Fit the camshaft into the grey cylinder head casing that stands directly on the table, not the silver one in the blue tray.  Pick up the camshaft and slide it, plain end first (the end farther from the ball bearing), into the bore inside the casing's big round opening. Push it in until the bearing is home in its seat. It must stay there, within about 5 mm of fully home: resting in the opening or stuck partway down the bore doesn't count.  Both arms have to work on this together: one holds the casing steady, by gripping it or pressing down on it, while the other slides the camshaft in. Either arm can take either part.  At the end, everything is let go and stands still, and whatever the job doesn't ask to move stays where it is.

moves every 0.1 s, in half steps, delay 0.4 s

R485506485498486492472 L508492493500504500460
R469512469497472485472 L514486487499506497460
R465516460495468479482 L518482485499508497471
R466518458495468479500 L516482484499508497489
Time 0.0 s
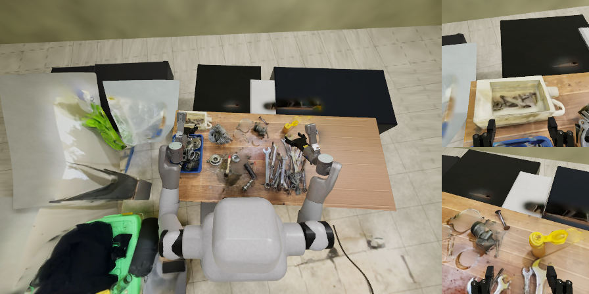C571 R594759358475558577596503529071e594751236 L452763378508559581599500489070e435752252

R465518460495466479500 L516482484499508497500
R464520457495466479500 L516482484499508497500e474490497
R464518457495466479500 L518482485499508497500e470488500
R462520456495466479500 L513482484500508500500
R461518458495466479500 L518480485498510499500
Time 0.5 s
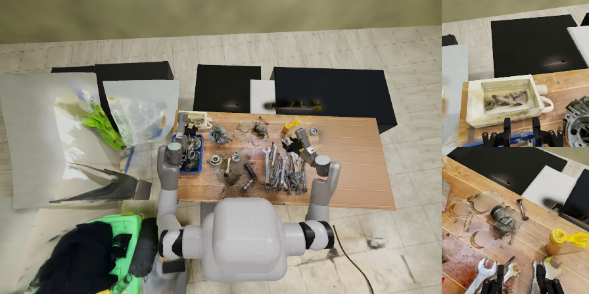C571 R585762349464565567584490554043e604747231 L456759374515559579598497483029e433751252

R462518456495466479500e557460497 L519480483499510497500
R464518457497466480500e561454502 L517478486501508498500
R464520457495466479500 L516480484499508497500e472486501
R462520456495466479500 L518482485499510497500e465480501
R463516459497466480500 L512480486500510500500
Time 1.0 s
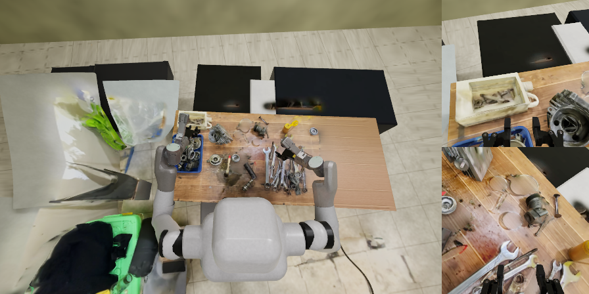C571 R575767338458574553561480577043e615740229 L461755370523560577597494475029e428749252

R462516461497466480500e546454532 L518480485499510497500
R464516462497466480500e547452540 L517480486499508497500
R468516462496466477500 L515482485500508500500
R467514464495466479500 L515482485500510500500
R466512467497466480500 L515482485499510497500e467476502
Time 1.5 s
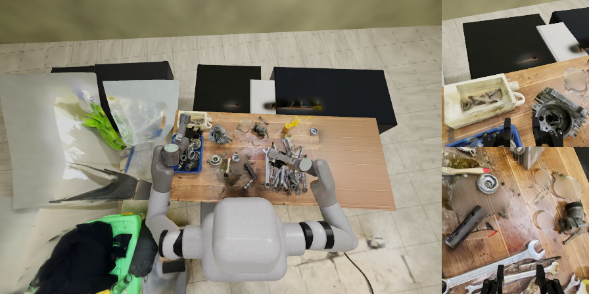C571 R565772327458583537531475592043e625731233 L466750366532560574594491467029e423746252

R466512470499466481500e518468558 L515482485499510497500e466474504
R466512470499466481500e515468563 L512482486500508500500
R475512475500466479500 L515482485498508499500
R470510476499466481500 L518482485499510497500e470472504
R465510476498466483500 L514480487501510498500e464466503
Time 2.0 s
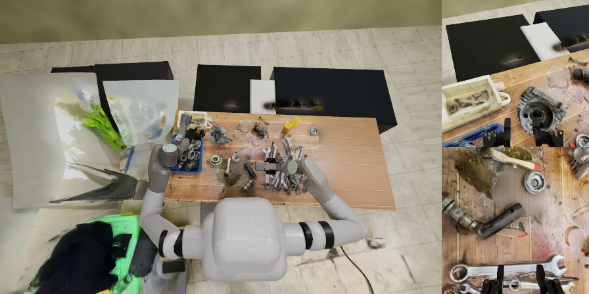C571 R556777317464591521498476597043e631724244 L470746362540559570591487459029e416742252

R467512477498466483500e486488567 L511484488500508500500
R469512478498466483500e486478575 L516484488499508497500
R478510486499466481500 L518484485499510497500e470466504
R477510487499466481500 L515482485499510497500e461456504
R477512487499466481500 L509484487499510502500
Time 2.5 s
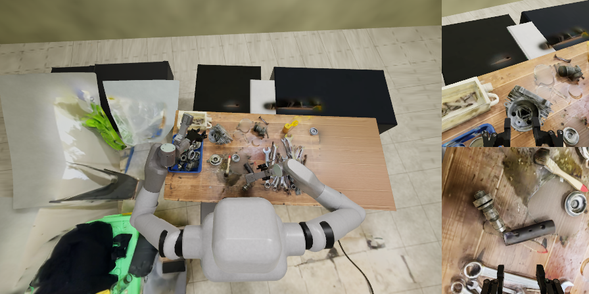C571 R548782307478597508461484591043e629720261 L475741358547559566586485452029e410735253

R480512491501470482500 L514486487500508500500
R487506499501480489500 L509490491501506498500
R489506499499486493500 L508492493e470460500
R491512495499490493500e482478536 L504494497500502500500e467452502
R491514495500490496500e482478533 L497498496
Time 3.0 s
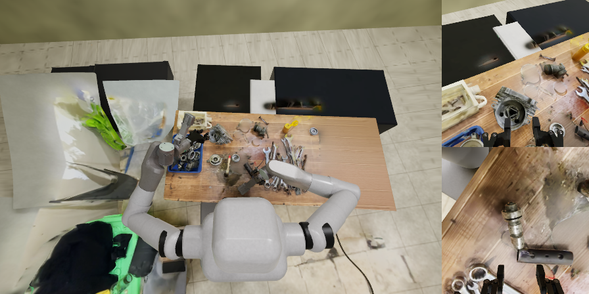C571 R543786302492600502437493578043e625714277 L478738355553559561582482446029e405729254

R495510502500492496500 L502498496500502500500
R496508500500492496500 L505496496498504499500e483470502
R494508494500492496500 L505496496e478462502
R494510494500494496500e485476528 L497498501
R494510494499494497500e483468532 L501498498
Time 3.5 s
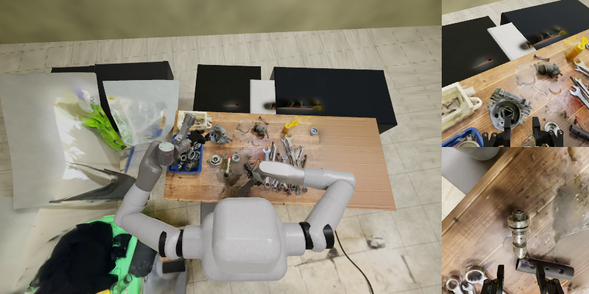C571 R541789301497600500430497572043e620710286 L480736353555558560581481444029e401723254

R499502506502494496500
R500500504 Le489480499
Le489480499
hold
hold
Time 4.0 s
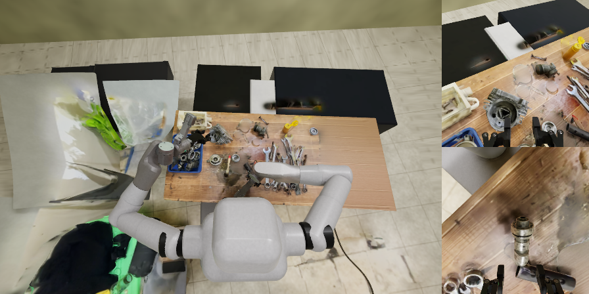C571 R540791300500600500426500568043e617707290 L480736353556558559580481443029e398719254

hold
R496520498
R493538496
R493542492498502499500
R493534492e485494515
R494528494e486486517
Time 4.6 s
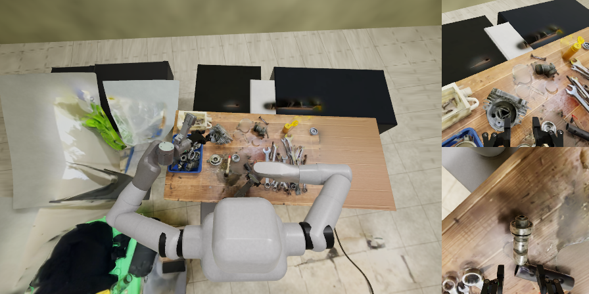C571 R540793301500600501426500568043e615706291 L480735353556558559580481443029e397717254

R500512504
R501510503
R499514502
R498514499e492490510
R499514497e491488511
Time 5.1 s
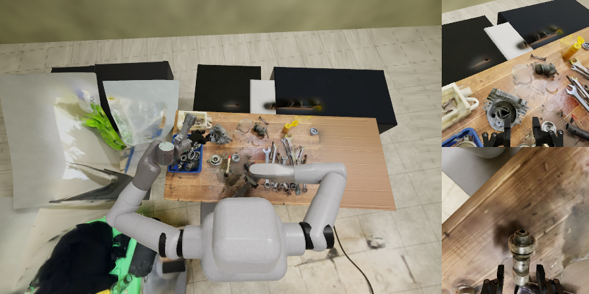C571 R539801299500600500427501568043e612707293 L481735353556558559580481443029e397717254

R501510503
R499512502
R500510500
R499506497
hold
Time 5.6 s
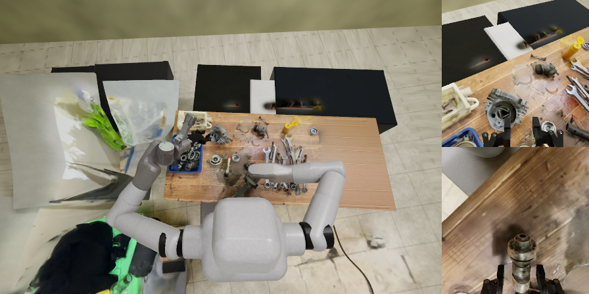C571 R539804299500600500427500568043e611707295 L481735353556558559580481443029e397717254

hold
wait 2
R500500500501500503460
R500500500502500501460
R503500499500500500470
R502500501498500499471
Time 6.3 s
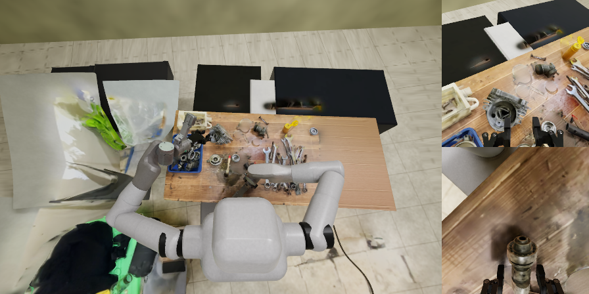C571 R538805299500600500427500568043e610707295 L481735353556558559580481443029e397717254

R500500500498500499471
hold
hold
R497470505498502504490
R492440510499504506490
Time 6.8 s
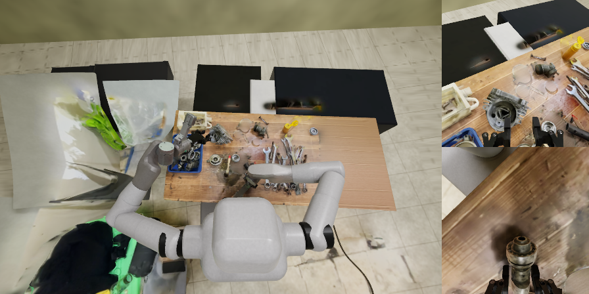C571 R538805299500600500427500568030e611707295 L481735353556558559580481443029e397717254

R489426519501502507490
R483430527498504512490 Le489480499
R475434537497506519490 Le489476499
R478436540497508519490e519462499 L496502500
R474440543495508518490e512464502
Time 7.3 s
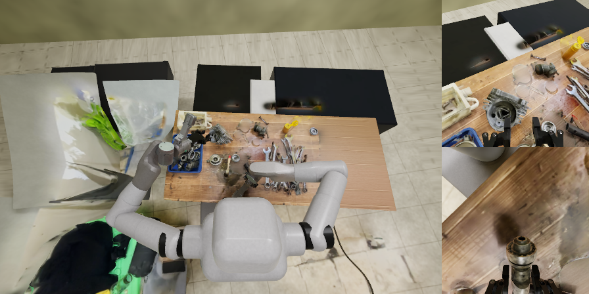C571 R537796300497600498428499569030e613704294 L481735353556558559580481443029e397717254

R470442554497508519490
R468446553496508520490
R467452552496508520490
R466456554497508519490 Le493486501
R463456555495508518490 Le493484501
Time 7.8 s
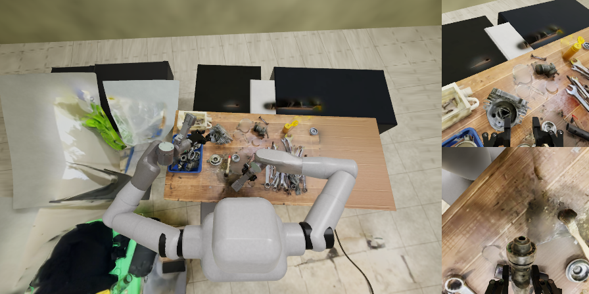C571 R529780310479597492433492574030e617697294 L480735353556558559580481443029e395714254

R458458555494508519490
R458460555494508519490e482490515
R459462553494508519490e481492517
R459464557497506519490 L502500501
R456466558496506520490 L502502501
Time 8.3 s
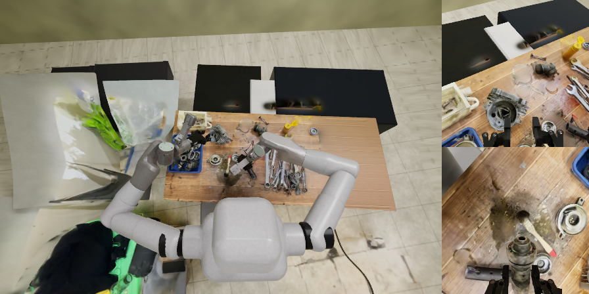C571 R520770322462592488441486579030e615696295 L480736352556558559580481443029e395712254

R455468557494508519490 L502504501
R454472555494508519490 L501504503
R452472554493508521490 L502506501e497492501
R452474554493508521490 L499506502e496492500
R452476554492508523490 L496506503500498500500
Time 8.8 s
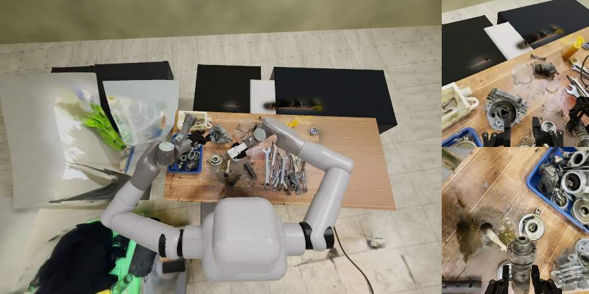C571 R511762335447584486448481583030e609697299 L481736353556558559580481443029e395712254

R451480551491508525490 L498504504
R457484545493508521490 L499506502
R474490527496504511490 L500506500
R475494520497504510490 L500506500
R472494521496504511490 L499504502500498500500
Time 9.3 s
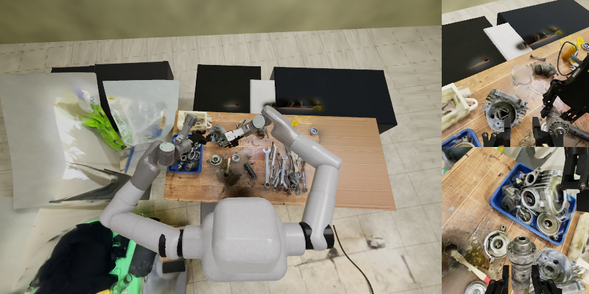C571 R499756349431571485458478588030e601701302 L481737353556558559580481443029e395711254

R473496519497502510490 L499504502
R478496515498502508490 L503504499
R480496512498502508490
R483496511499502506490e485494506
R486494508499502506490e487490507
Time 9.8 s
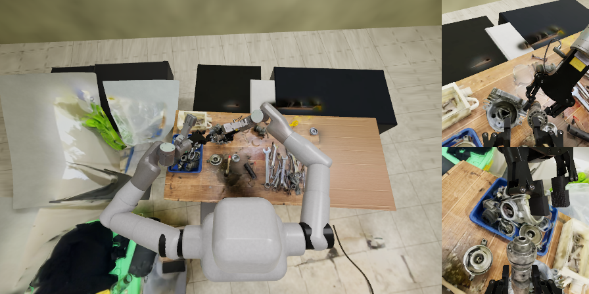C571 R493756355424564486464478590030e594703304 L481737353556558560580481444029e395712254

R490494510
R490494510500500504490
R486494508 L500502500
R490496506500502504490
R492494502
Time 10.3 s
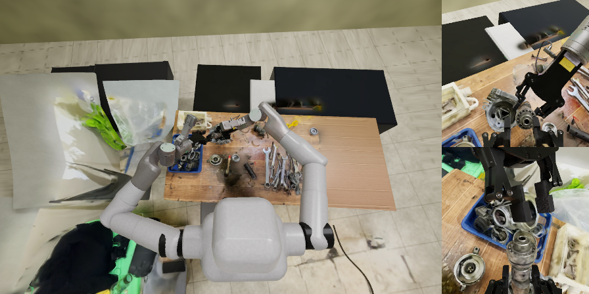C571 R490756357421560486466477591030e590704305 L481738353556558560580480444029e395712254

R496494500
R499494502
R499494502
R499494502
R497492501
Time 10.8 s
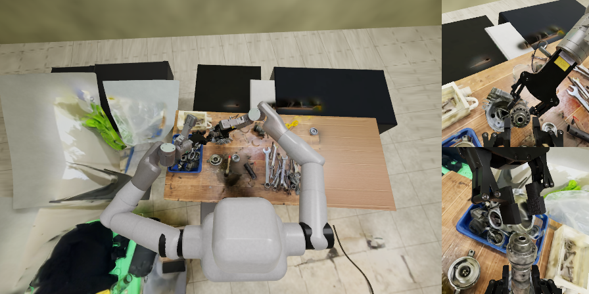C571 R488756358420559486467477592030e588704306 L481738353556558560580480444029e395712254

R497492501
R499496502
R499496502
R499496502
R500496500
R500496500
R499496502
R497496501
R497496501
R497496501
R497496501
R497496501
R497496501
R500496500
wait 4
L506510506
L510516510
L510518510
L507514508498498499500
L506510506
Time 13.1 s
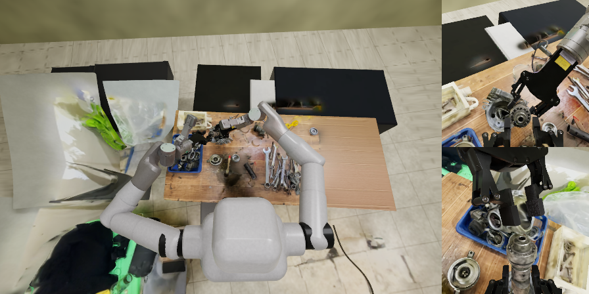C571 R488756358420558486468477592030e588704306 L482738353556558560580481444029e395712255

L506508506
L505510507
L504512509
L502508505
hold
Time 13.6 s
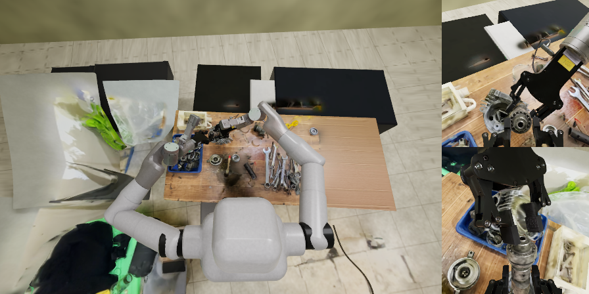C571 R488756358420558486468477592030e588704306 L484742355556558559580480444029e397715257

hold
hold
hold
L499500502500500500471
L499500502500500500471
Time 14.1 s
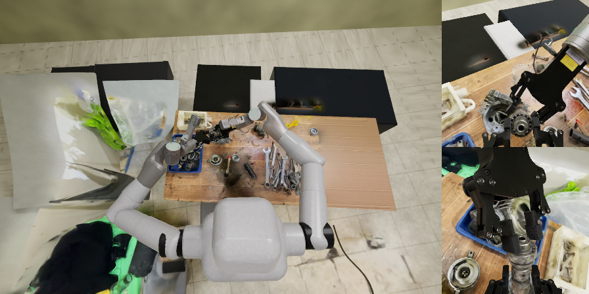C571 R488756358420558486468477592030e588704306 L485743356556558559581480444029e398716257

L500500500500500500482
L500500500500500500482
L500500500500500500482
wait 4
R500500500500500500514
R500500500500500500512
R500500500500500500509
hold
hold
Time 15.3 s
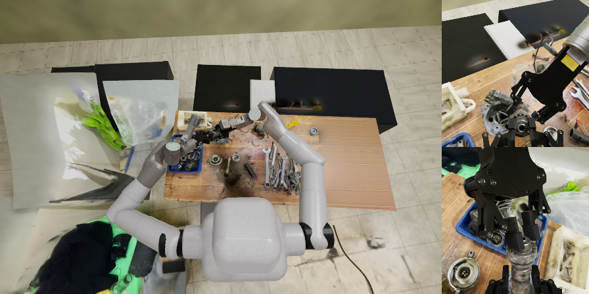C571 R488756358420558486468477592031e588704306 L485743356556558559581480444018e398716257

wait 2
R529498505494502499500
R558492511487506499500
R561490518487510499500
R548520517484512500500
R537550511478512499500
R528556507479512500500
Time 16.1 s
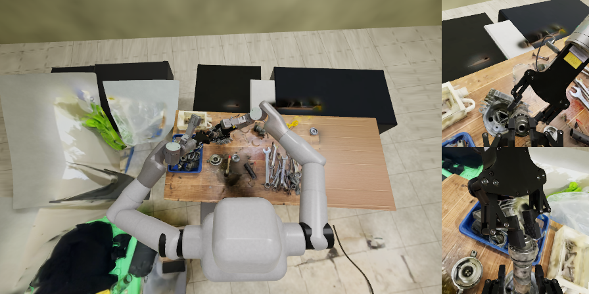C571 R493754359420557484469481593040e589704305 L485744356556558559581480444018e398716257

R504558502484510500500 L494522511493498505490
R490560497486508501500 L491540520488496509490
R488544493488504500500 L495530518490496506490
R496530495 L497524514490498506490
R498520499 L496528516489498508490
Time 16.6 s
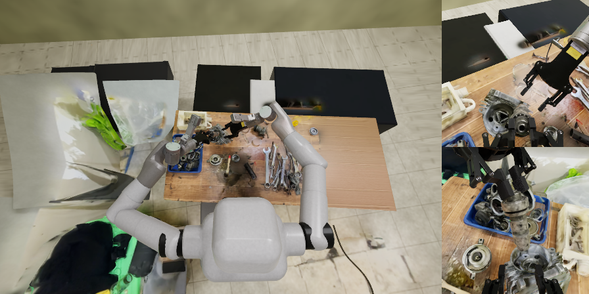C571 R501763362418555485479495598040e590707304 L484745356554560559581480445018e398716259

R499520497 L496528516490498506490
R499514497 L499516511494498503490e502486517
R501508498 L498512508494498503490e498482515
R501506498e500490504 L495512509495500504490
R501506498e500490504 L495514509495500504490
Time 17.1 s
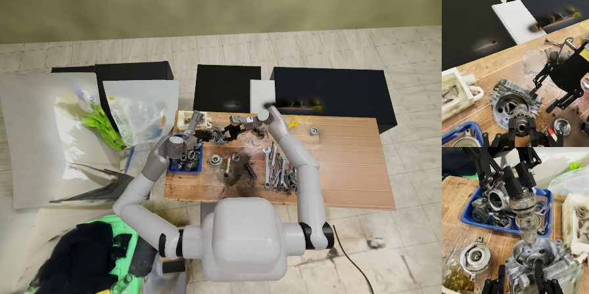C571 R500771362417554484481500598040e585711304 L482753361548569554584481449018e402718264

R506508501 L499512506496500503490
R505506503 L499510506496498503490
R505508503 L500512504495498502490e499482513
R506508501 L502512505495500502490e498478515
R506508501 L494506506
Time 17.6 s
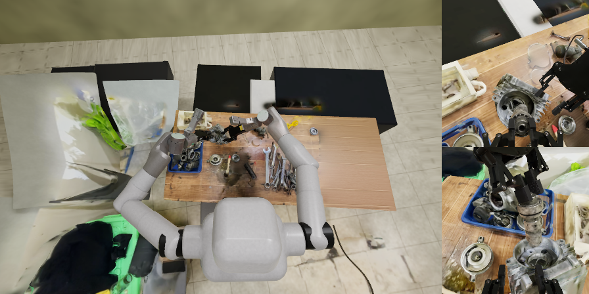C571 R500772361417553483480500598040e584710304 L481757363546573551585481451018e403716268

R506508501 L496502503
R506508501
R506508501
R506508501
R506508501
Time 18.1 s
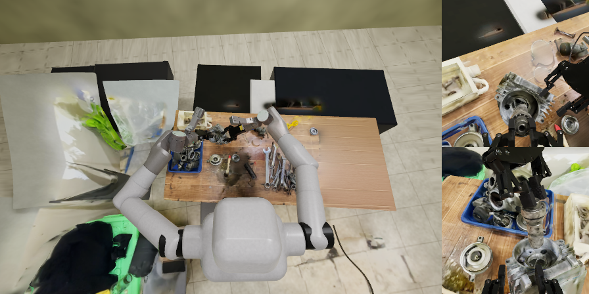C571 R499772362417553483480500598040e583710304 L481759364545575549586480452018e403714270

R506508501
R506508501
R506508501
R506508501 L502506501
R506508501 L504512502
R506508501 L505514503
R506508501 L506516501
R506508501 L504514500
R506508501 L507514499e497490505
R506508501 L506516501e499488506
R506508501 L504514502
